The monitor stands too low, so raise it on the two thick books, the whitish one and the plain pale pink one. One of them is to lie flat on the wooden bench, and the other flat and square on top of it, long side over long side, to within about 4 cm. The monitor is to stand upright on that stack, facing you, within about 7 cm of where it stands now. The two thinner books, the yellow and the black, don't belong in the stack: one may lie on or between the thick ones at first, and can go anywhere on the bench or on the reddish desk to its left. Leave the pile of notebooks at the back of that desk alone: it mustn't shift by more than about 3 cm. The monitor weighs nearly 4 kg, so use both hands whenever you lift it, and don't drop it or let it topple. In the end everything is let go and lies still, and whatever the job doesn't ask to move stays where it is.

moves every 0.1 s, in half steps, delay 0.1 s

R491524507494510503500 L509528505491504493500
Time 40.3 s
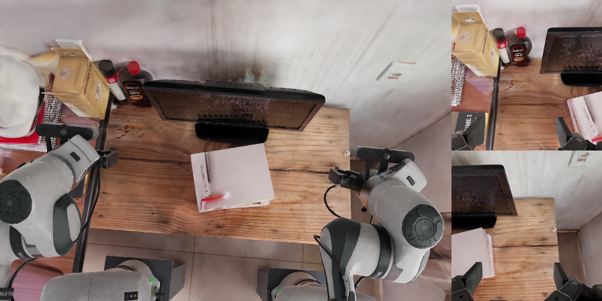C575 R579730297503589545599502490089e555678149 L413723310504587550600501491089e421678158

R482548514485518506500 L519556512480508486500
R482550516485516504500 L520556516480508486500
R486542519487518505500 L520548518481508486500
R485544512487520507500 L521552508480508484500
R482546514487516505500 L517552510482506484500
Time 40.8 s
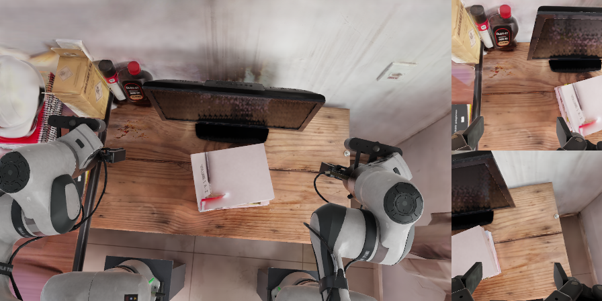C575 R576740299504594535597505475089e554670158 L417736312516592535598488486089e416669169

R484544518487518505500 L518550516482504484500
R482546514485522504500 L525554511480504482500
R482544514488516503500 L519552508482504484500
R484544518490516503500 L519550512484504484500
R482548514489522505500 L523552509484502482500
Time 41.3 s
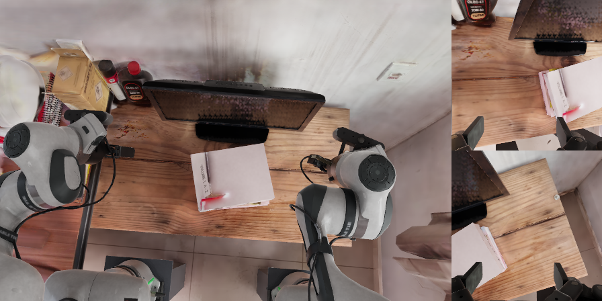C575 R571753303505597523591505459089e553660172 L422751314531594517595471486089e411658186

R482544514490518503500 L519552506484502484500
R482544516490518503500 L521552510486500484500
R482546514490522503500 L523552507486500480500
R481546512490516501500 L520552504488500483500
R480546516492516501500 L519554508490498485500
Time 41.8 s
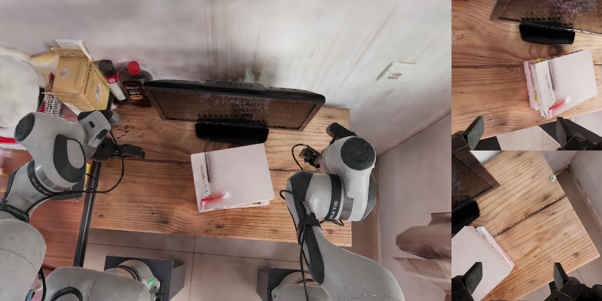C575 R566765306505599512582503443089e553654186 L428766314545589504589455491089e408653204

R480546514492522503500 L526554505488496481500
R482544514494518501500 L520554500490498483500
R482546516494518501500 L520552502492498483500
R481548512494522501500 L526550501494494479500
R479544512494518501500 L519554496494494481500
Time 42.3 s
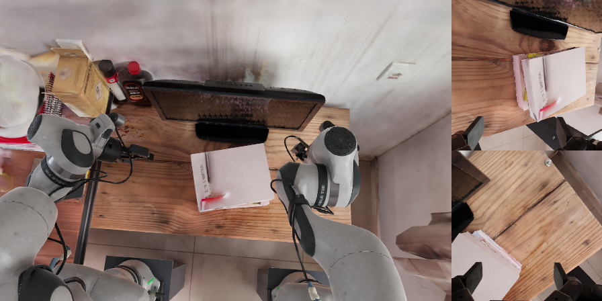C575 R562777308504600505571500429089e553651202 L434779314558581497581441499089e410651222

R480546516496518502500 L521556494496494483500
R480546514498522500500 L529552493496494479500
R481546512498518500500 L521550492498494482500
R479548512498518500500 L519554490500494480500
R483548512498522502500 L528548487501492476500
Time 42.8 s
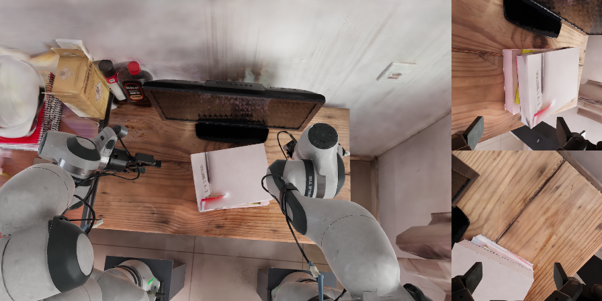C575 R556789311504600501557498418089e554651217 L439794311571570498570429506089e415654241

R481546512498518500500 L522550482500492480500
R481548512500518500500 L522552484502492482500
R478546514500522500500 L530546487505492476500
R477546509500518502500 L522550482504492478500
R479548512500518502500 L524552487506492479500
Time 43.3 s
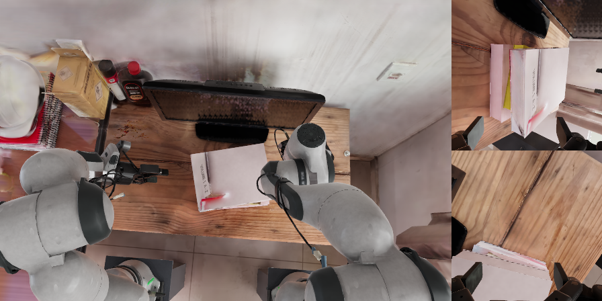C575 R551801314503600499541498409089e557653230 L445807306584555504554416510089e419661259

R481542512502520500500 L529540493506492479500
R479542510502518500500 L526544487506494481500
R487526507500510500500 L513530495503498488500
R493518505500508500500 L518514502505498493500
R491518507502510500500 L522510501505496493500
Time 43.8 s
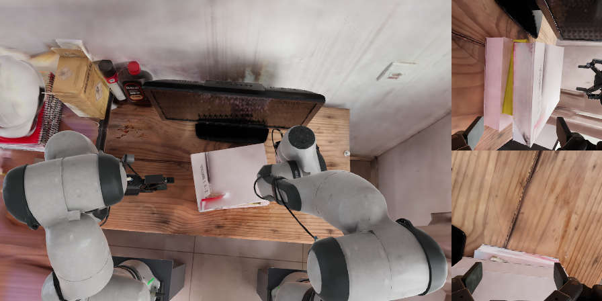C575 R546810316501600499527499404089e559656241 L451816303591541510540409509089e420673277

R488526503502510502500 L523518495505496493500
R492522503500508502500 L517518496505496494500
R496514504500506500500 L512510503
R493510505 L512508499502498496500
R494514503502504500500 L512508497502498496500
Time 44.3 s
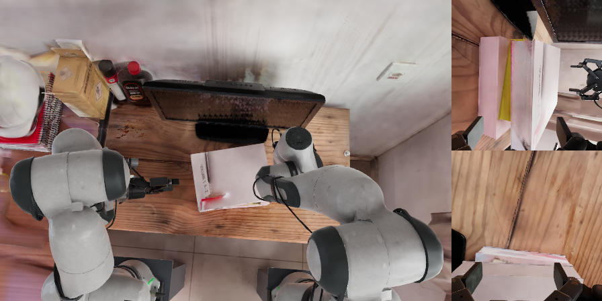C575 R544814316500600499520499402089e559658245 L455819302592537514536407507089e420678280

R496514504502506502500 L510510499504498496500
R496514504500506500500 L510510501504498496500
R496508502 L508506503
R498502502 L502504500
hold
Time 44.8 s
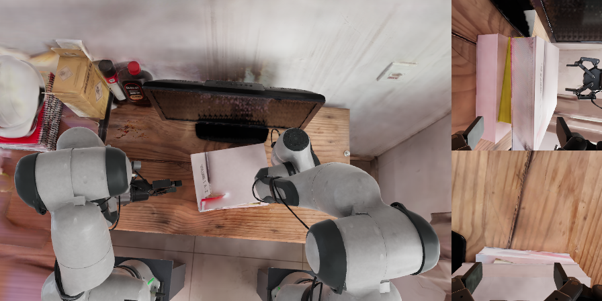C575 R543817317500600500517500401089e559660249 L458821302593534516534406506089e420680283

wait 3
R500526500
R500554500
R498574502
R500570504
R494534503
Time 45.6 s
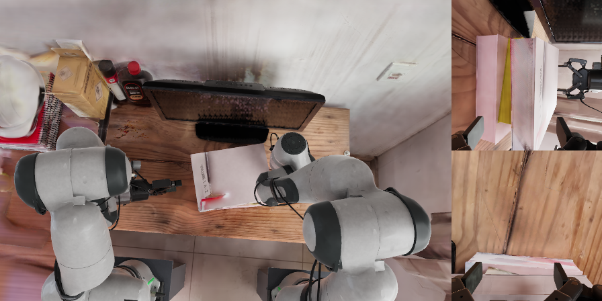C575 R543827316500600499517499401089e559665256 L458821302593534516533406505089e420680283

R486510500
R480496500
R482498496
R484498496
R486498496
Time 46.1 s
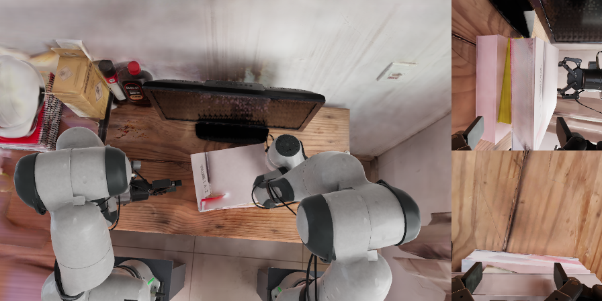C575 R540830316500600500517500401089e557667260 L458821302593534516533406505089e420680283

R484496496
R478496496
R474494495
R474494495
R474496495
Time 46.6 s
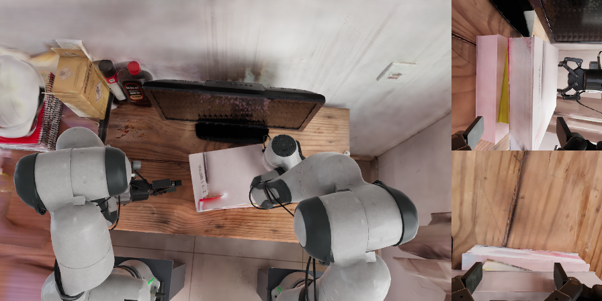C575 R537829316501600500517500401089e556667259 L458821302593534516533406505089e420680283

R474496495
R472496495
R472496495
R473496493
R473498493
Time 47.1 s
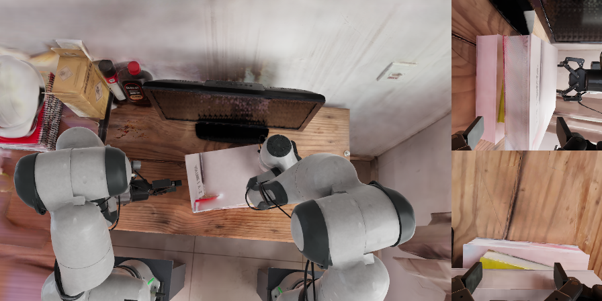C575 R534828315501600500517500401089e554666258 L458821302593534516533406505089e420680283

R475500493
R474500495
R480500496
R478500496
R476500495
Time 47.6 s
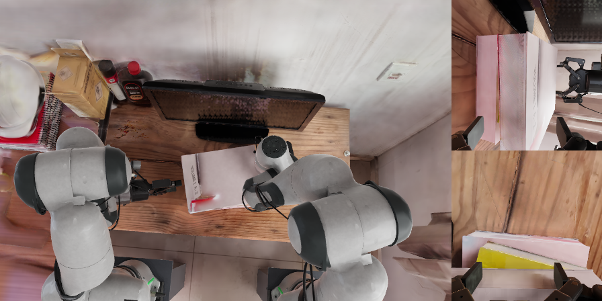C575 R531828315501600500517500401089e552666258 L458821302593534516533406505089e420680283

R478502496
R476502495
R478502496
R478502496
R482502498
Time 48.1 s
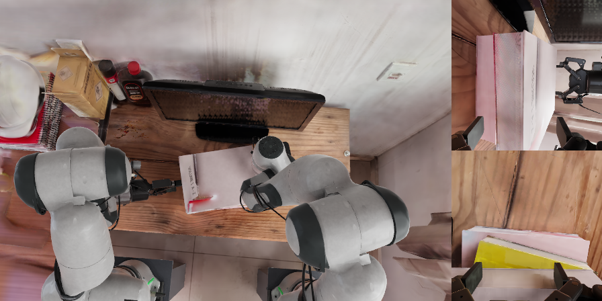C575 R528828314501600500517500401089e552666258 L458821302593534516533406505089e420680283

R488502499
R490502499
R490502499
R490502499
R490502499
R490502499
R490502499
R490502499
R490502499
R490502499
R490502499
R505502493500506502500 L518506504
R520502486500512502500 L535512510
R534502482502514502500 L547518513
R542498485502514502500 L547520513
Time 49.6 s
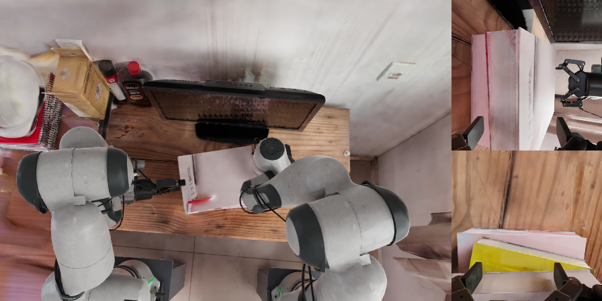C575 R530829313500600499511499401089e552666258 L462822303593534516533406505089e421681283

R540496486500514500500 L543518513
R536498486500514500500 L541516513
R536498484502514500500 L533512510
R538498482502514500500 L523508507
R540498484500514500500 L511490505
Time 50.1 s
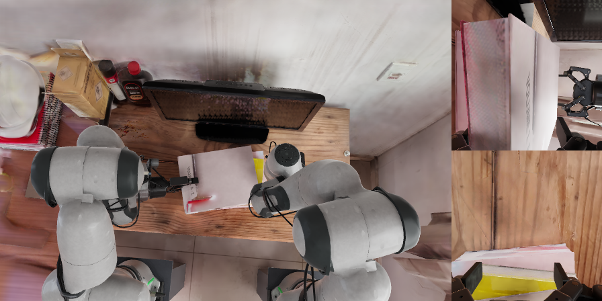C575 R539828309499600500498500400089e555664256 L472825305593534516533406505089e426682284

R538496486500514502500 L504474502
R523498491500508502500 L502454502500500500488
R509498495 L500444502500500498488
R496498500 L498440500500500498473
L500442498500500496482
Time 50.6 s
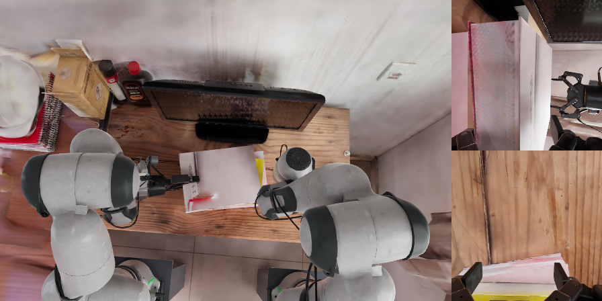C575 R545828307499600500491500400089e558663254 L472818306592535516535406505076e425676278

L502438498500500498472
L510434501498500498483
L510458501498500498460
L506482501500500498460
L502500500500500496460
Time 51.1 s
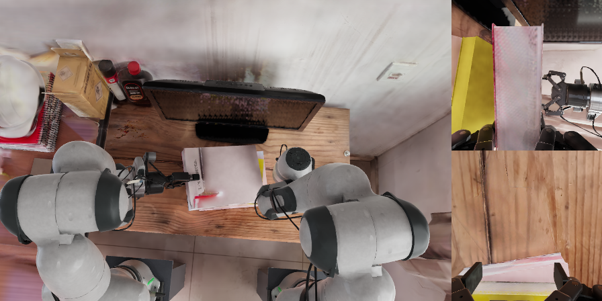C575 R545828307499600500491500400089e557663254 L473806305592535516534406505044e423666267

L502498500500500498460
L502496502500502498460
L502496502
L502496502
L502496500
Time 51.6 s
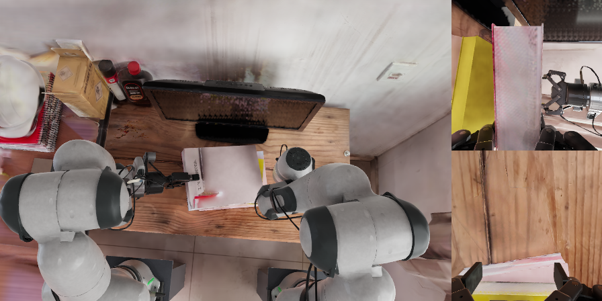C575 R545828307499600500491500400089e557663254 L473806305593534516534406505044e423666267

L502496500
L506480501499500506490
L512462501496500514490
L524444503495498526490
L530436503495498528490
L538436506495498528490
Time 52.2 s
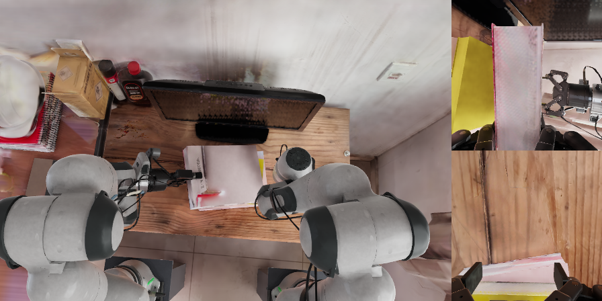C575 R545828307499600500491500400089e557663254 L476799306588546514546411507044e424658253

L539438510495498528490
L527456509498498518490
L523460509498498516490
L523462511498498518490
L529452513497498524490
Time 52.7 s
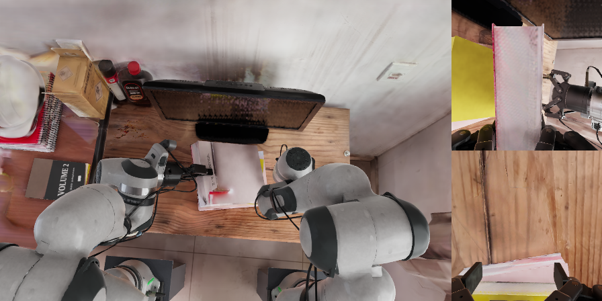C575 R545828307499600500491500400089e557663254 L483788306576563512562423510044e422651230

L529450511498498522490
L521454512498498518490
L522450517498498516490
L520448514500498516490
L517444514500498514490
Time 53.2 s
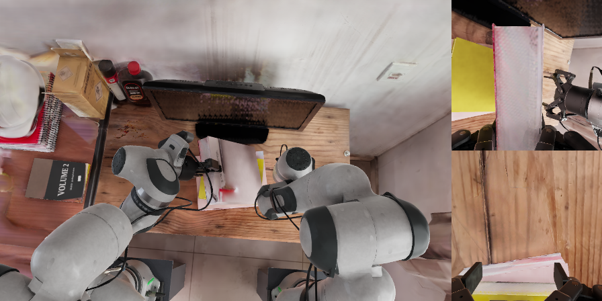C575 R545828307499600500491500400089e557663254 L489780307563577509576437513044e420650219

L510442515500496514490
L508442515500498514490
L478452514501500510490
L448460512501500506490
L424468511503500506490
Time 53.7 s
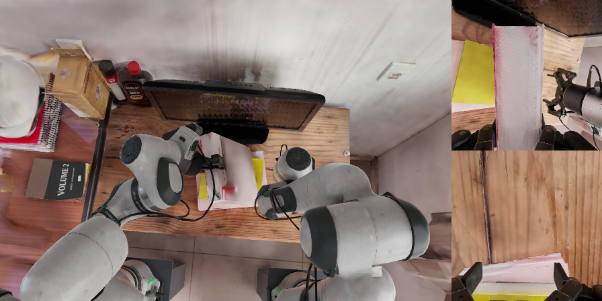C575 R545828307499600500491500400089e557663254 L488771307552585507584448513044e418651210

L452472511
L463468510504500502490
L452468511504502502490
L426464512503502506490
L448470512
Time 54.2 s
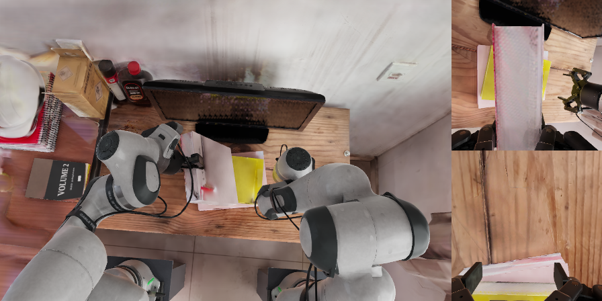C575 R545828307499600500491500400089e557663254 L472768306547588505587453511044e415652202

L460472512504500502490
L454470511504502504490
L428466512503502506490
L448468512
L458472511504502502490
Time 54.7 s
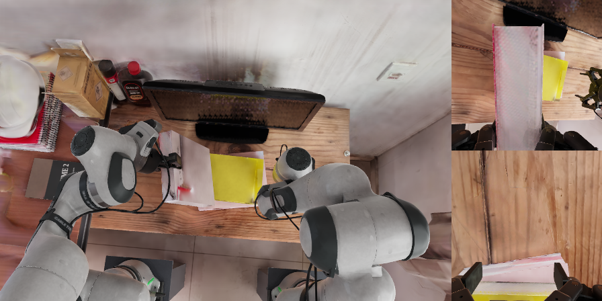C575 R545828307499600500491500400089e557663254 L456764306541591504590458510044e415654195

L452472513504502504490
L426466514503502506490
L446468514506500505490
L456472511504502504490
L452474511504502504490
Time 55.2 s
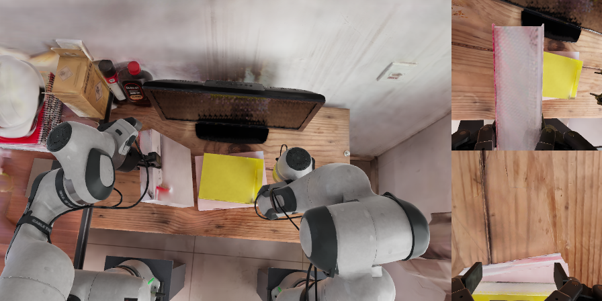C575 R545828307499600500491500400089e557663254 L442762305536593503593463508044e416655191

L426470512503502506490
L446472514506500505490
L456474511504502504490
L450474510504504504490
L424472511503502506490
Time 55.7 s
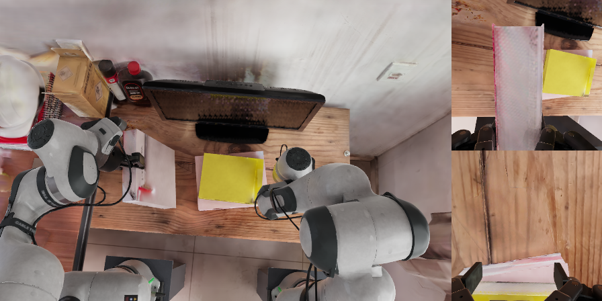C575 R545828307499600500491500400089e557663254 L429760305531595501595469505044e417656190

L442474514504500504490
L454478513504502504490
L448478512503504506490
L422474513505502509490
L442476512503500506490
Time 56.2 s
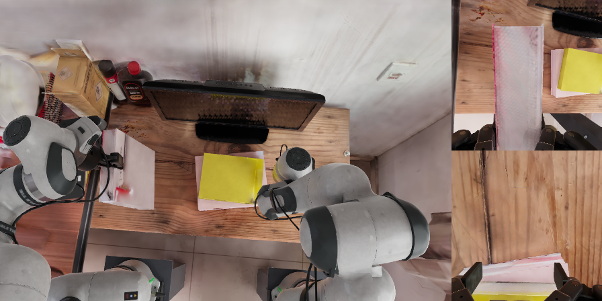C575 R545828307499600500491500400089e557663254 L413758304525597501597475503044e418655191

L454480511504502504490
L448482512503504506490
L420478513503504508490
L440478513503502506490
L450482512504502504490
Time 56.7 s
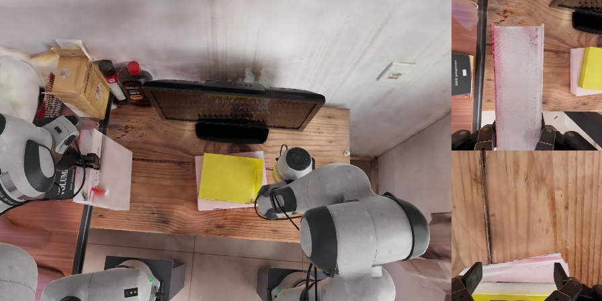C575 R545828307499600500491500400089e557663254 L397756304520598500598480501044e418655193

L446486512505502507490
L418484511505502509490
L438482513503502506490
L450484514503504506490
L444488514503504508490
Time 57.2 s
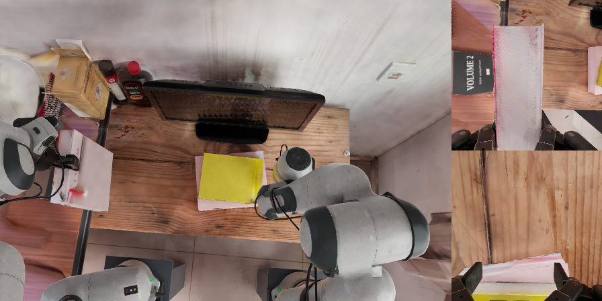C575 R545828307499600500491500400089e557663254 L383756303515599499599485499044e417653197

L420488511503502510490
L438486511503502506490
L448488514503504506490
L442492514505504509490
L422494511505502511490
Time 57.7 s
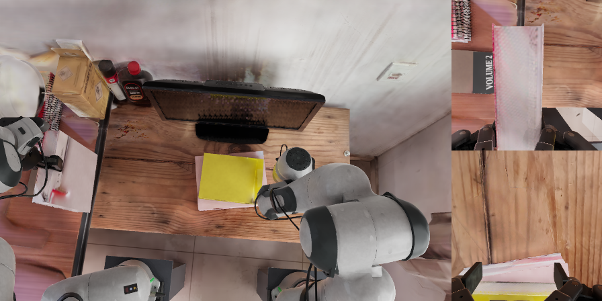C575 R545828307499600500491500400089e557663254 L369757303510600498599490496044e416652202

L438490511503502508490
L460494514503504506490
L468498514503504506490
L462502514503502506490
L464498512504502504490
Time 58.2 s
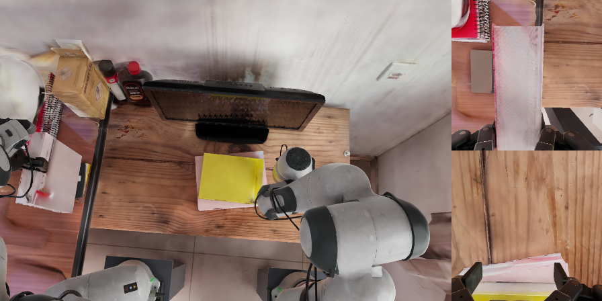C575 R545828307499600500491500400089e557663254 L357760302504600498600495495044e414651207

L472492515506502505490
L476490513506500505490
L479490512504500504490
L481492512
L478490516504502504490
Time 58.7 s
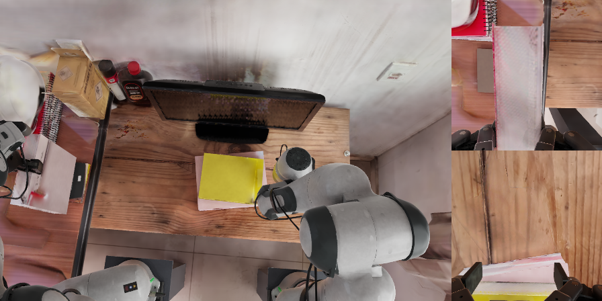C575 R545828307499600500491500400089e557663254 L353763302503600498600497494044e413651210

L476490515505502507490
L483488512504502504490
L489486511
L494484513
L492484515
